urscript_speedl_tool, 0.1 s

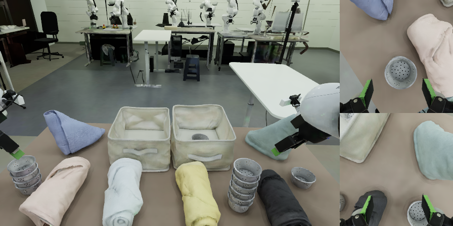R 382 434 557, -22 87 44, 89 0 46, 87. L -458 405 495, 18 94 29, 85 0 -53, 87. Camera 562, 1 48 88, 100 -2 0

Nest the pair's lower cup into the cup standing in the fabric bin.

speedl(in_tool([-0.109, 0.095, 0.019, 0.00, 0.00, 0.00]), a=5) # right
rq_move(0) # right
speedl(in_tool([0.000, 0.000, 0.000, 0.00, 0.00, 0.00]), a=5) # left
rq_move(1) # left
